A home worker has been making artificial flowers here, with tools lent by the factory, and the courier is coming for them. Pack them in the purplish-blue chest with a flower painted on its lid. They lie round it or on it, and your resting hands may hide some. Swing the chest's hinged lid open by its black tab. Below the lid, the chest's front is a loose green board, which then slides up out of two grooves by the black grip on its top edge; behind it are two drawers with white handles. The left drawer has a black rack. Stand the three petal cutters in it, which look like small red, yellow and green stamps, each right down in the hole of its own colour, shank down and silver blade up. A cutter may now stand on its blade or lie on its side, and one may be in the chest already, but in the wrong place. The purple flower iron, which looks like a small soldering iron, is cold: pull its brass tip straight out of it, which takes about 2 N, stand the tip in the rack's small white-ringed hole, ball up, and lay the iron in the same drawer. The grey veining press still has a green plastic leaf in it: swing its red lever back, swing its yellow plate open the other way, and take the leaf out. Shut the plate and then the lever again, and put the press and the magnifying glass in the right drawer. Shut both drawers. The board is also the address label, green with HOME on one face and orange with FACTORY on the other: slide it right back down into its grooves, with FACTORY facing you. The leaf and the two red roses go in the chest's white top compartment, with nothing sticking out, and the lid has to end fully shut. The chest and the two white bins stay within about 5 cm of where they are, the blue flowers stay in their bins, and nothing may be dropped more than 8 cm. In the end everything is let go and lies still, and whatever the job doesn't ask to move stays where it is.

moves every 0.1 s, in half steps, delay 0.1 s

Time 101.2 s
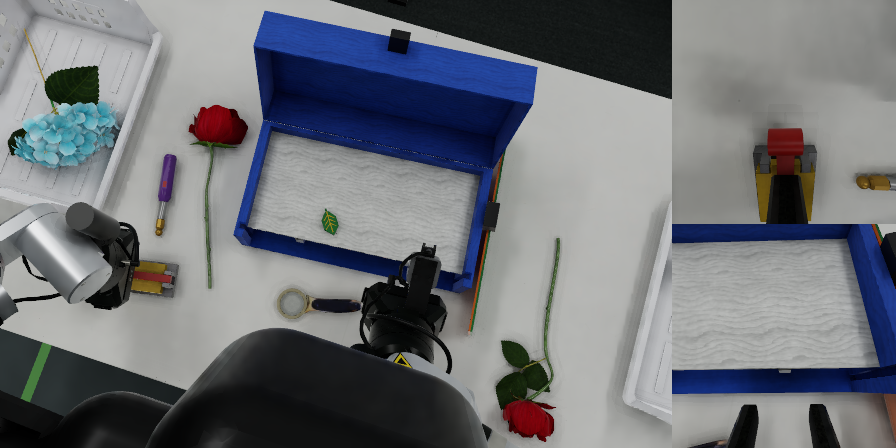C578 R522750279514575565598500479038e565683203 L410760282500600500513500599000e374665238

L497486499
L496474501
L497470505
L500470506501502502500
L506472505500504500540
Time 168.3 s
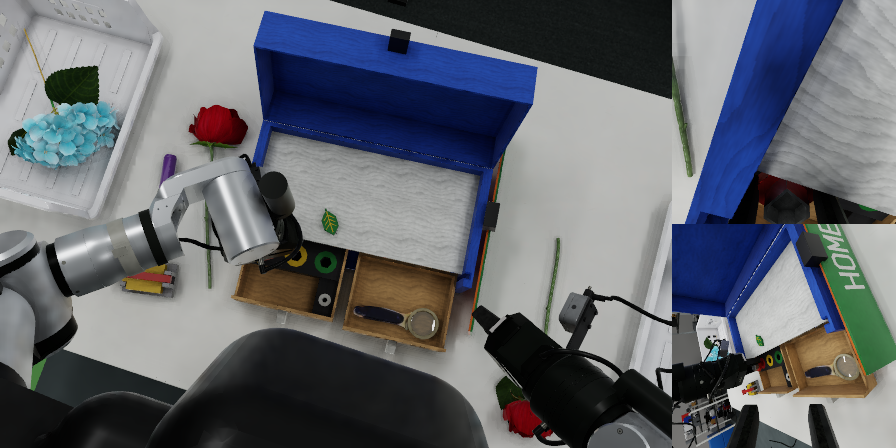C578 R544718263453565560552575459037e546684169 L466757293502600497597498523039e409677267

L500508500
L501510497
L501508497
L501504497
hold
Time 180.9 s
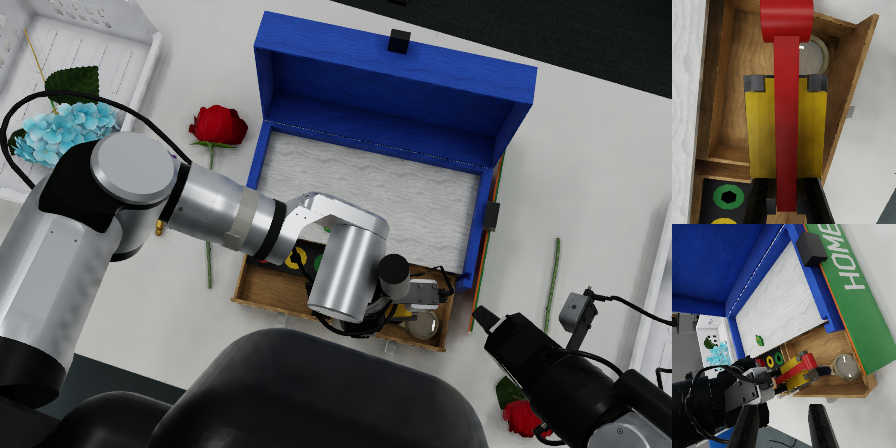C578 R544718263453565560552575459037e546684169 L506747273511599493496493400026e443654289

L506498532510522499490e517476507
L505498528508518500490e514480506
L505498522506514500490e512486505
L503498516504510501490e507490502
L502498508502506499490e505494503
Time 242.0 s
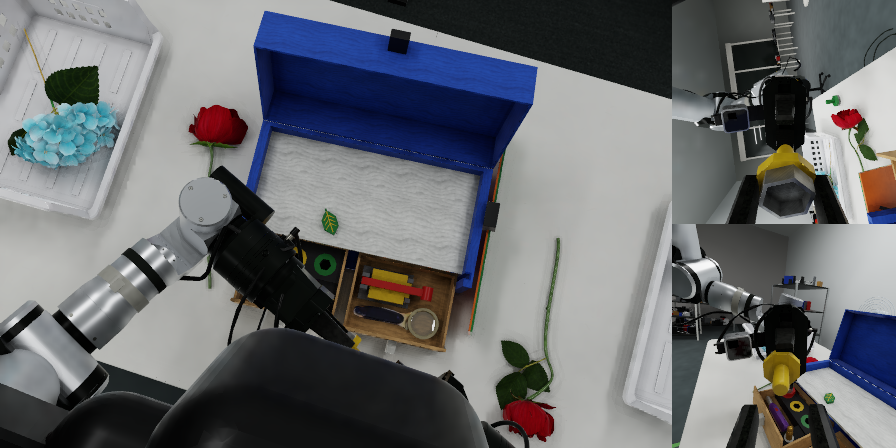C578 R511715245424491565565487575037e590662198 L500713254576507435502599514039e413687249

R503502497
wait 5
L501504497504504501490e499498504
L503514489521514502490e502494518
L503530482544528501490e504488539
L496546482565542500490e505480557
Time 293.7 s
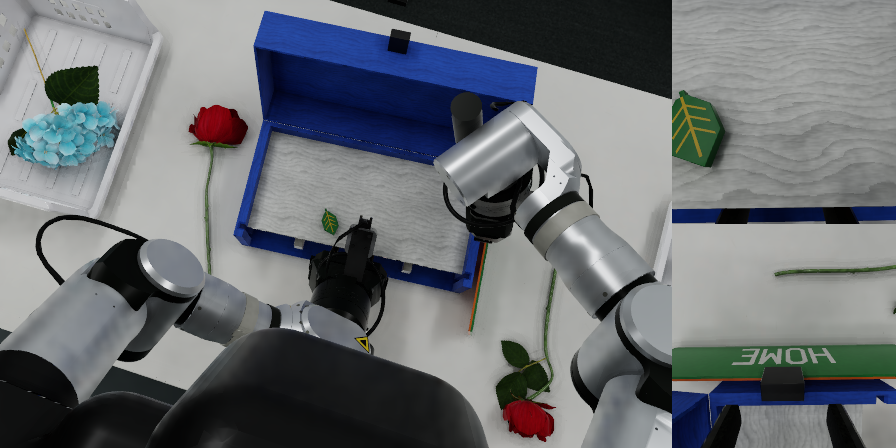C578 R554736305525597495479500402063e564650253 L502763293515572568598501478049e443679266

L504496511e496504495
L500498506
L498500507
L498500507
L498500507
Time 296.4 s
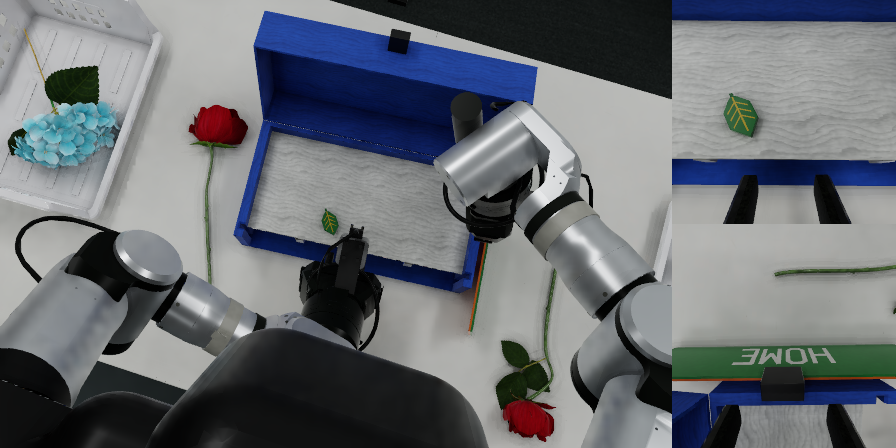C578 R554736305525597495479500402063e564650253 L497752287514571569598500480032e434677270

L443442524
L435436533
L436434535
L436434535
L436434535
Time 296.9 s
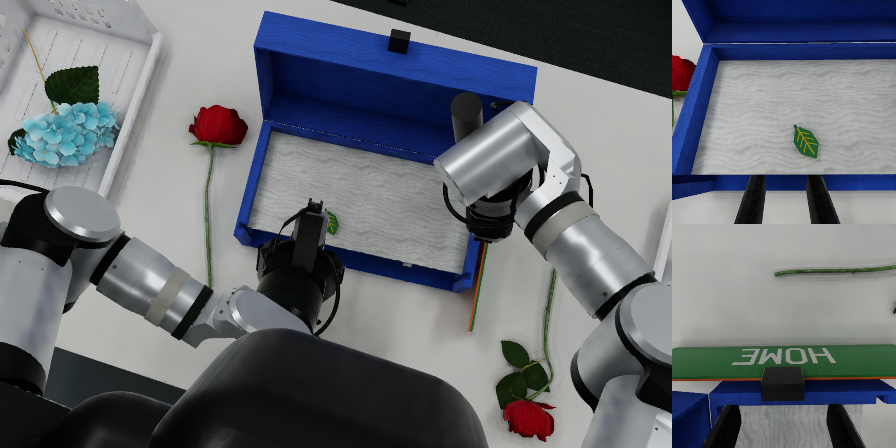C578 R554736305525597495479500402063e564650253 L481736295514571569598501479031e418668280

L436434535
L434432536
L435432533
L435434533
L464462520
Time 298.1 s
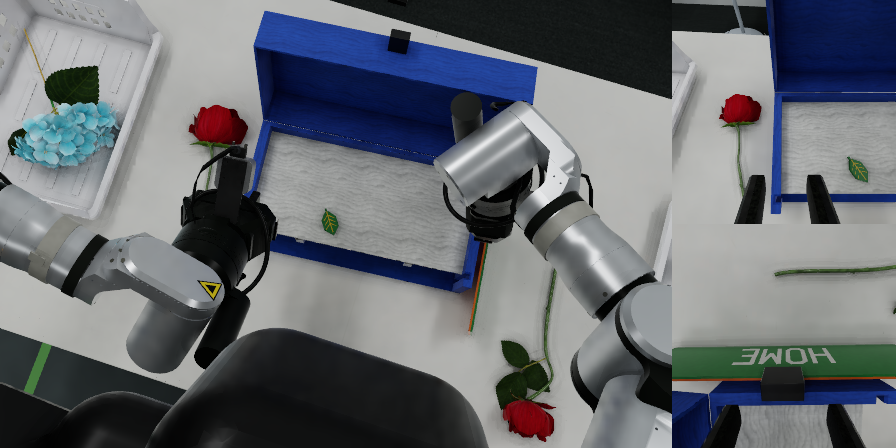C578 R554736305525597495479500402064e564650253 L462717305514571569598501479031e397650286

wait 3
R504512499501500504500
R506524500503500510500
R511530496500502508500
R511528496500502506500
R504524499
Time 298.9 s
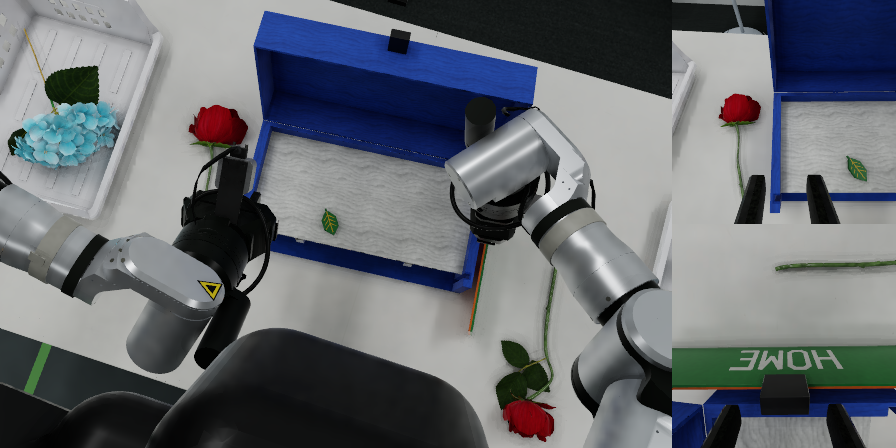C578 R555741305520598496479500402064e564652252 L462717305514571569598501479031e398650286

R503526497
R503528497
R505530496
R503520497500500500460
R501508497500500500460
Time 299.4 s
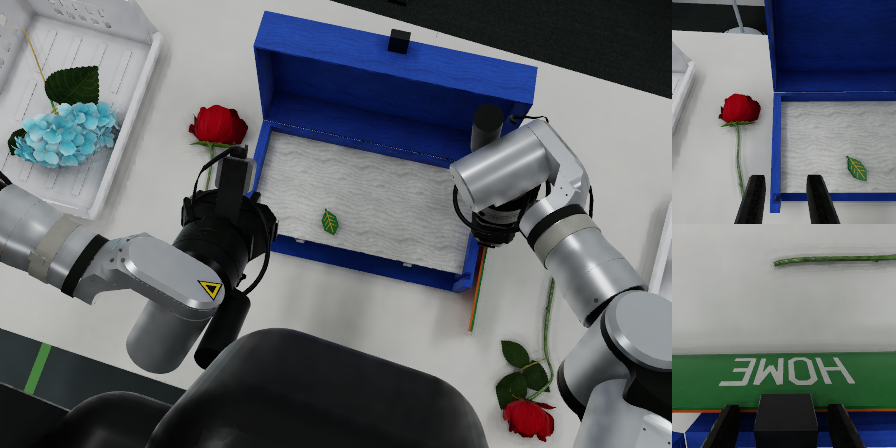C578 R556747305519598496479500402050e562654251 L462717305514571569598501479031e398650286

R501502497500500500460
R500500500500500500461
R502500499500500500460
R502500499500500500460
R504470499
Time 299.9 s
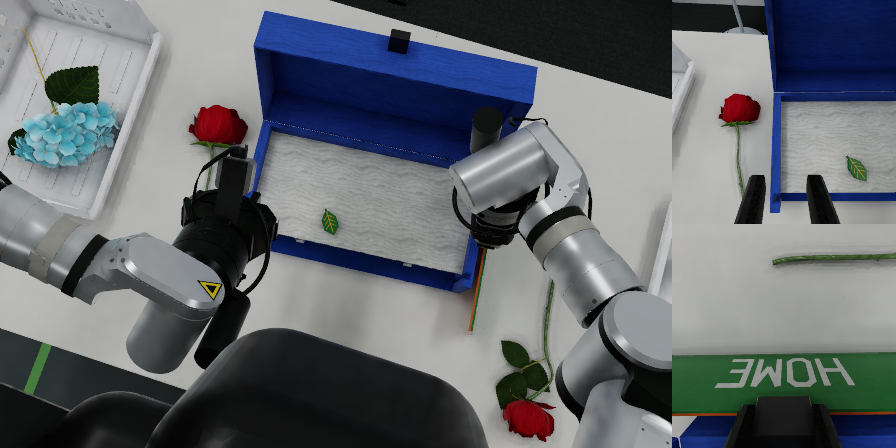C578 R556747305519598496479500402040e563653251 L462717305514571569598501479031e398650286

R506442498
R511424503
R512422505
R513434500
R510446497500498500490
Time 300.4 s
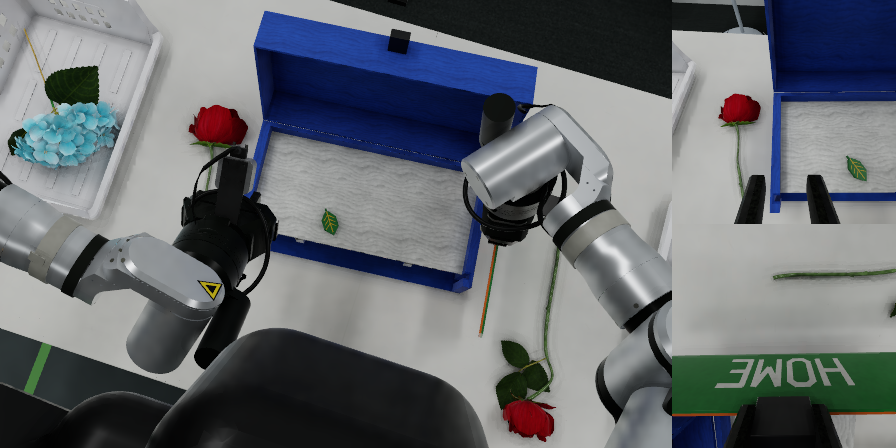C578 R558731304519598496479500402040e571647249 L462717305514571569598501479031e398650286

R510456486500496500490
R509458481501494502490
R517448455501486502490
R523438432501482502490
R528432422498480501490
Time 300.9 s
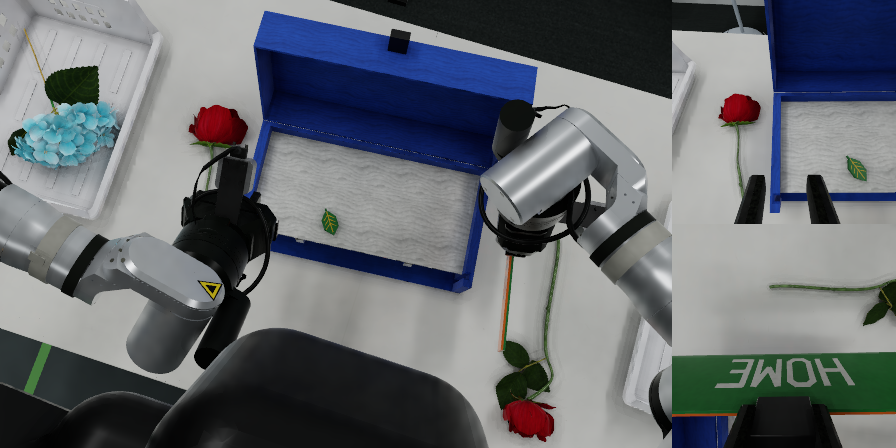C578 R560719294517598497489499401040e582639242 L462717305514571569598501479031e398650286

R528432422498480501490
R528430424498480501490
R528430424498480501490
R527430425501480502490
R526432423501480502490
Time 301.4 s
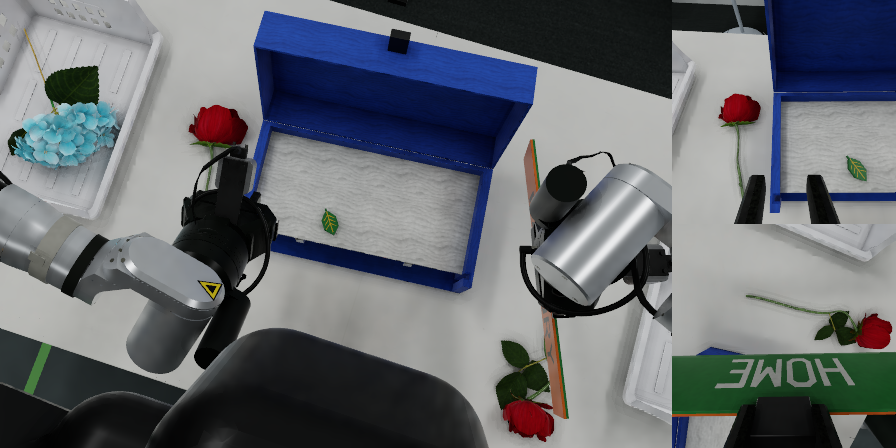C578 R564702274515599499510497400040e595626226 L462717305514571569598501479031e398650286

R528432424500480500490
R528432424500480500490
R520458456500490500490
R511486488
R500498500
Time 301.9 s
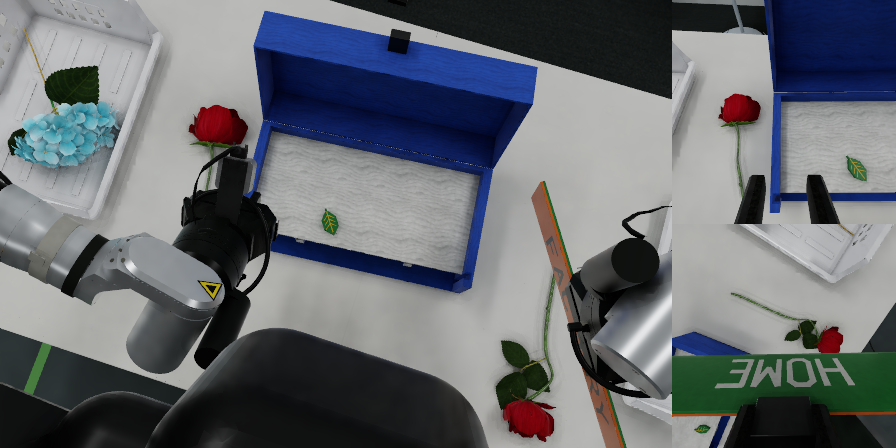C578 R569690260515599500522497403040e601614211 L462717305514571569598501479031e397650286

hold
L497508503497500503500e497500499
L491528511492502509500e495502497
L476554524486504517500e492504494
L463572535480504523500e489506491
L453582544476500524500e488508489
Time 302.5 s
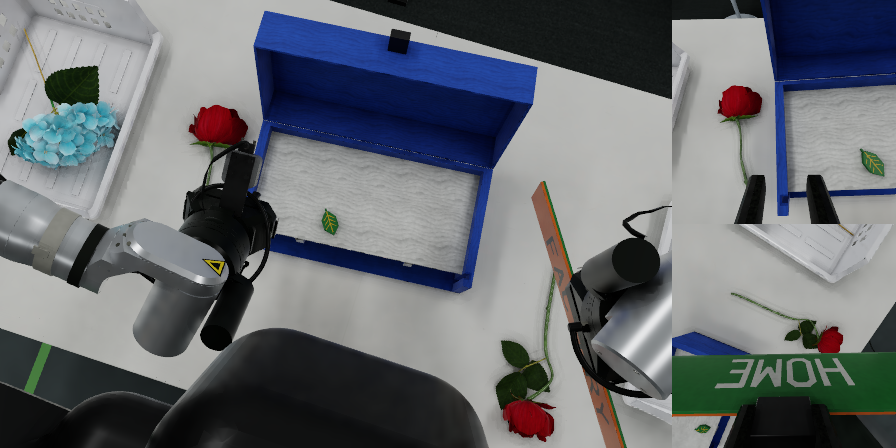C578 R569690260515599500522497403040e601614211 L459727308509579560596509474031e396650285

L447584550472498519500e488510487
L445580551469496510500e485510486
L442570554473494502500e483508485
L443556558478490496500e484508484
L447542557482488491500e485508486
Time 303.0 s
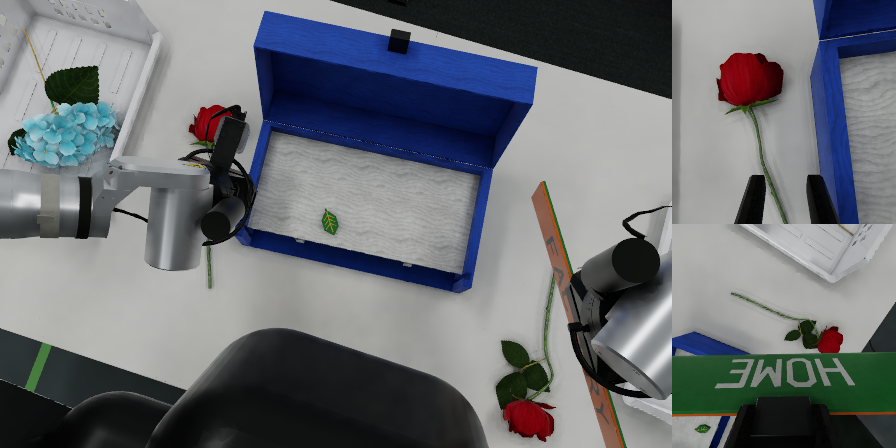C578 R569690260515599500522497403040e601614211 L448746321503593538595509472031e393652282

L454530554490488488500e488504489
L459520544495490491500e491504490
L471510528498494494500e494502494
L485504511e495500497
L492502502
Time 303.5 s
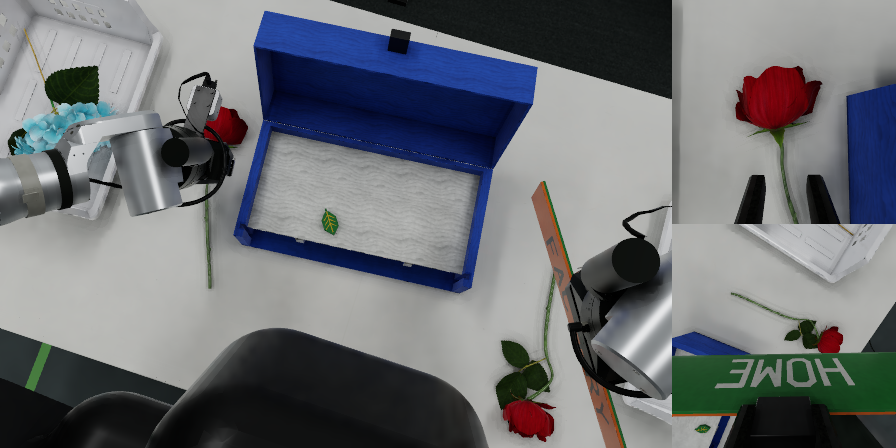C578 R569690260515599500522497403040e601614211 L441750330508594533597500477031e391653280

L494502500
L494502500
L494502502
L494502502
hold
hold
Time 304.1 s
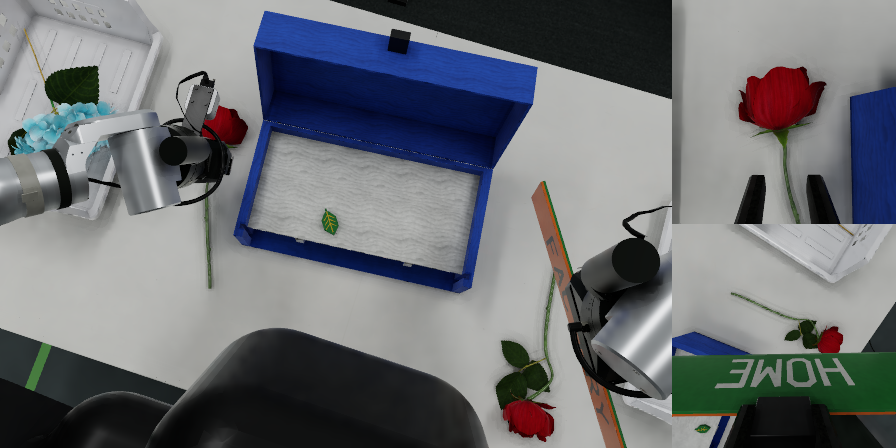C578 R569690260515599500522497403040e601615213 L440750330508594533597500477031e391653280

hold
R497502505500498500490e499504504
R486510521499490503490e496514520
R469522541500478506490e492530542
R449534558499468509490e484546562
R429544567497462511490e472558578
R410552573497454511490e459566590
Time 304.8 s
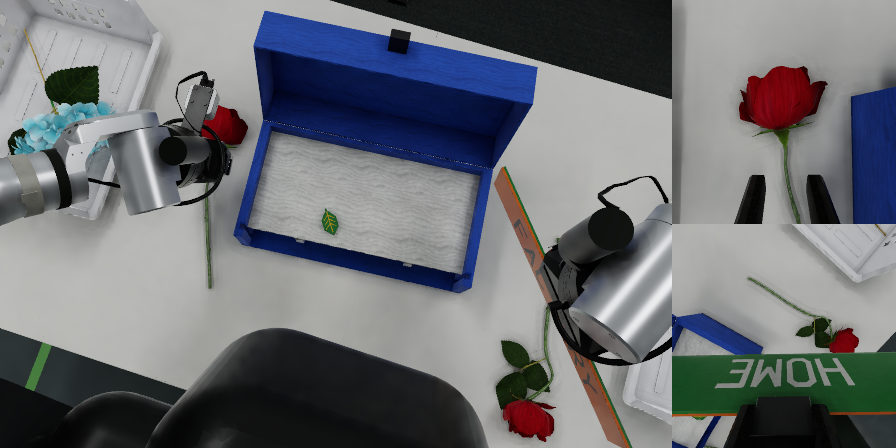C578 R560695272509600502542498409040e596623223 L440751330508594533597500477031e391653280

R393556574497448509490e444570595
R379558568497444509490e428570596
R366556559497442509490e414566592
R360554548496442508490e403560585
R360550536495444506490e396554575
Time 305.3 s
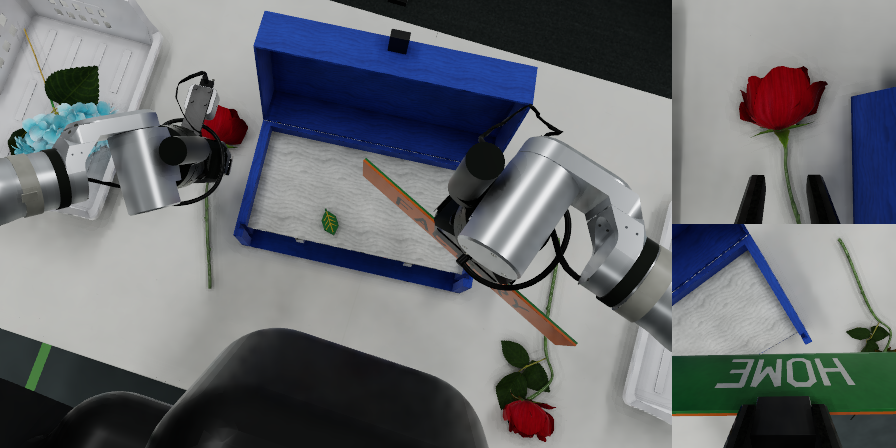C578 R531709288501600502581500441040e580638245 L440751330508594533597500477031e391653280

R364544522497446503490e395546560
R378536511498452501490e402538548
R396530503498460501490e414528533
R422522497498470501490e436520522
R453512496500482500490e460510513
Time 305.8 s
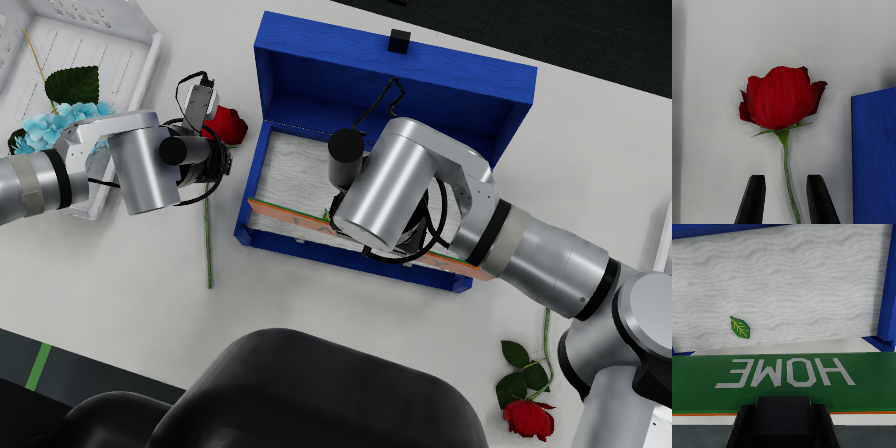C578 R504718292500600500597500476040e560647256 L440751330508594533597500477031e391653280

R480504498500492500490e483504505
R496502501
hold
hold
hold
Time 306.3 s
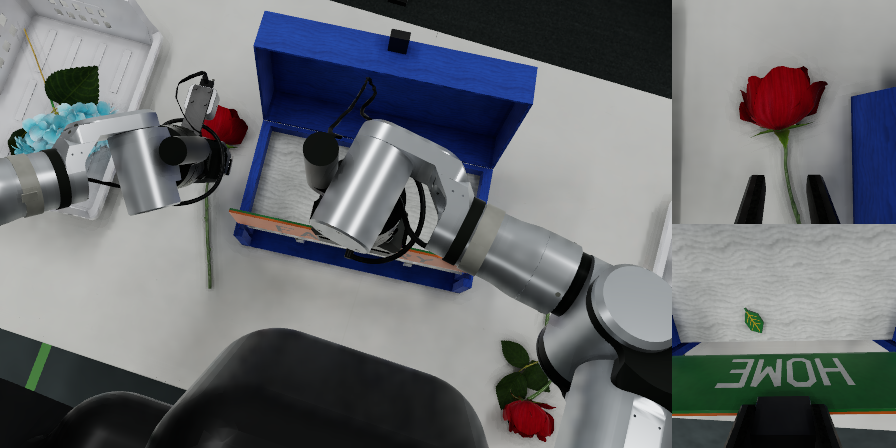C578 R502718291500600500598500479040e556648257 L440751330508594533597500477031e391653280

R497504499
R497508499
R499510496
R501512496
R501512496
R499510496502502499490
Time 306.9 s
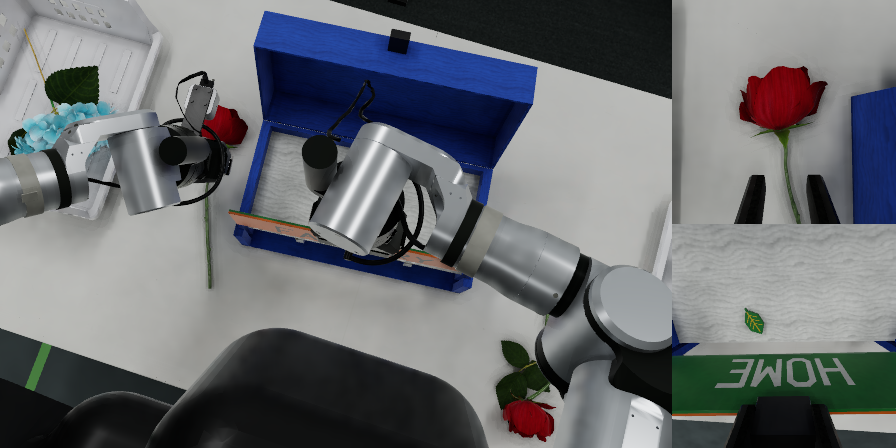C578 R502720291500600500598500479040e556649257 L440751330508594533597500477031e391653280

R499510496
R498508494
R501508496
R499510496
R499512498
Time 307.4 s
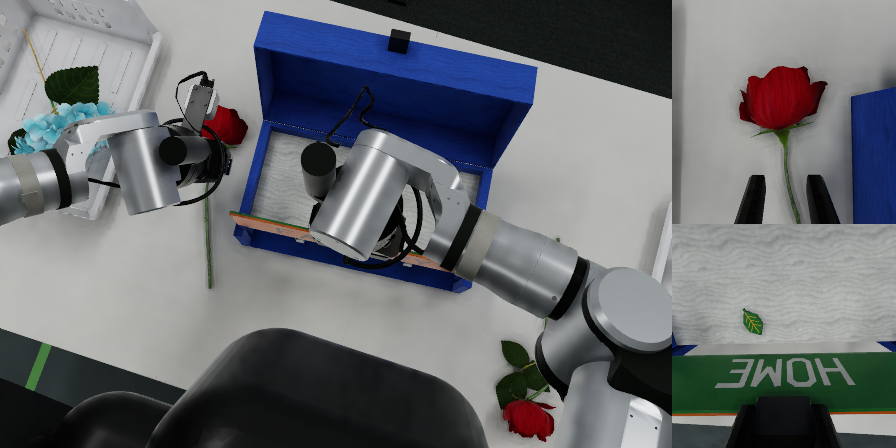C578 R501721291500600501598500479040e556649257 L440751330508594533597500477031e391653280

R499512498
R499508498
R499508498
R501510497
R501512497
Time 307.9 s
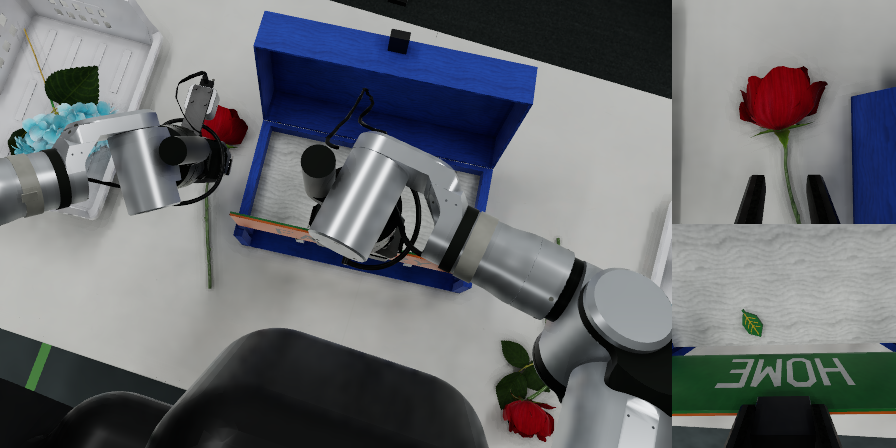C578 R501723291500600501598500478040e555650256 L440751330508594533597500477031e391653280

R501510497
R499506498
R499504498
R499504498
hold
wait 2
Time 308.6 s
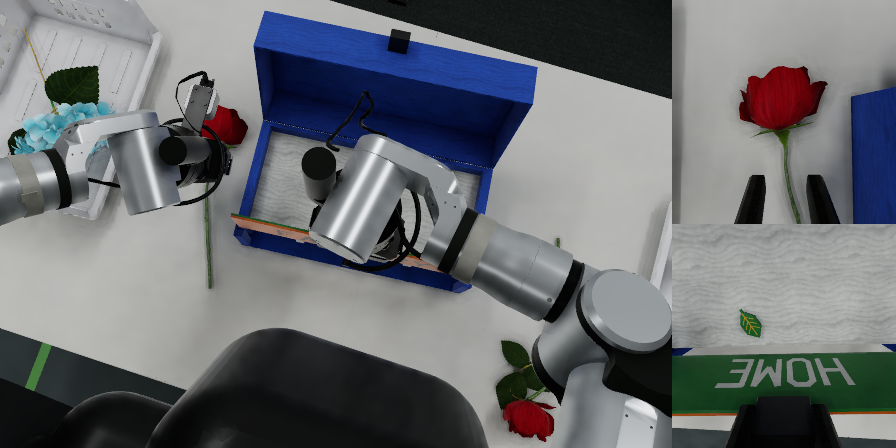C578 R501724291500600501598500478040e555651256 L440751330508594533597500477031e391653280

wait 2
R500512500
R500524500
R499530498
R499530498
R499530498
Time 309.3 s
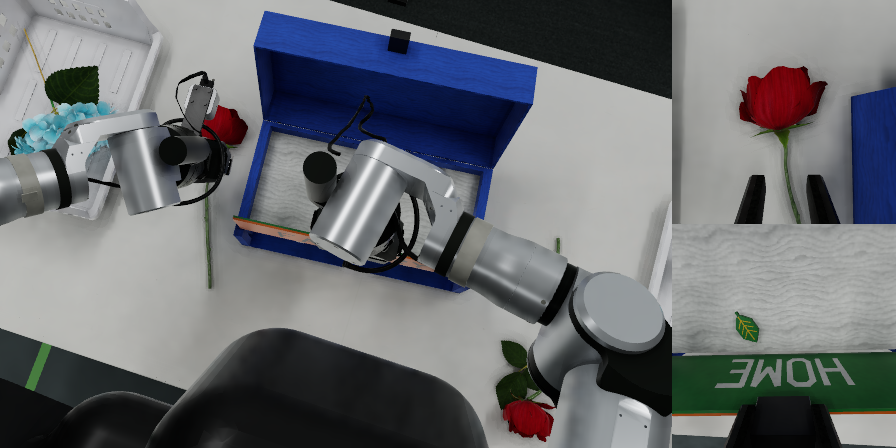C578 R502730291500600501598500479040e554653255 L440751330508594533597500477031e391653280

R499530498
R499526498
R497526499
R497528499
R499530498
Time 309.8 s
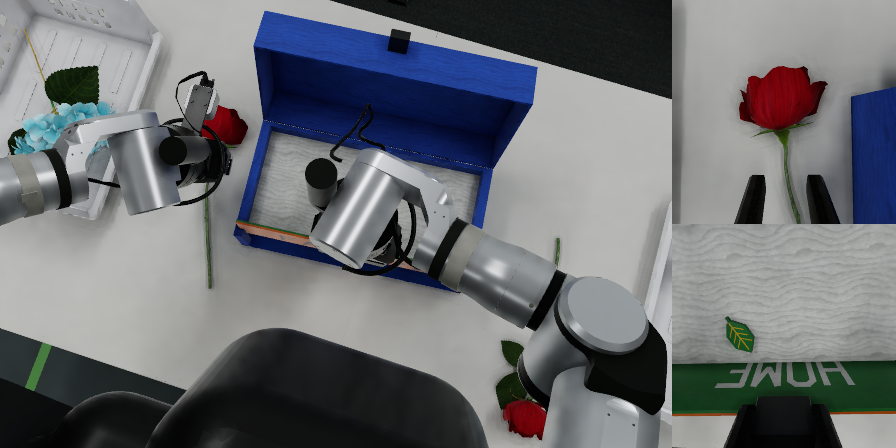C578 R502737291500600501598500479040e552656254 L440751330508594533597500477031e391653280

R499530498
R497530499
R497530499
R497528499
R499516496498500501522
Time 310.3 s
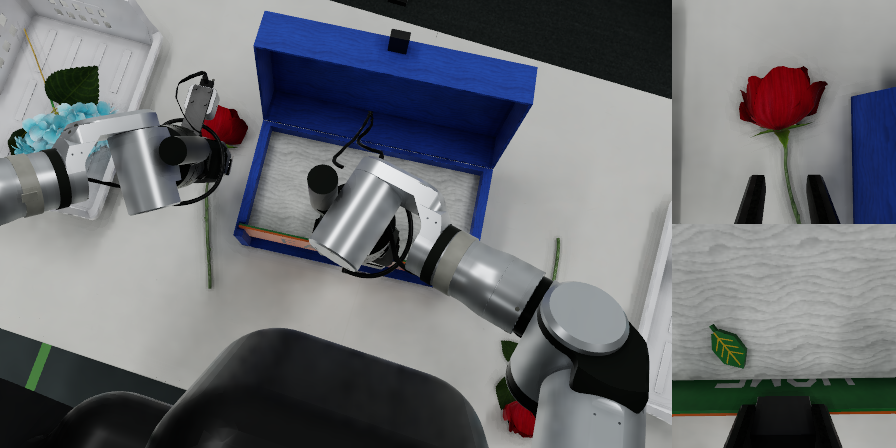C578 R502745291500600501598500479040e550659253 L440751330508594533597500477031e391653280

R499504496498500501522
R499500498500500500519
hold
hold
hold
